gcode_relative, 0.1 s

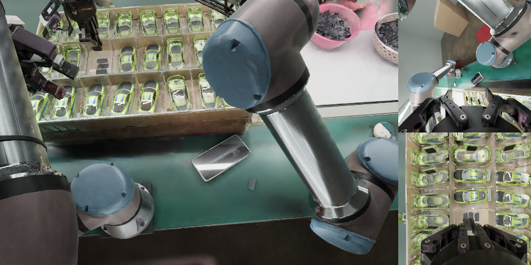R 448 362 183, 0 0 -100, -100 2 0, 15. L 143 320 378, -23 -75 -62, 18 59 -79, 87. Camera -196 112 788, 47 -3 -88, -9 -100 -1

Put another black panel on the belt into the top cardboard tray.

T1 G91 G1 X0.1 Y-0.5 Z0.1 A0.0 B0.0 C0.0 S5.0
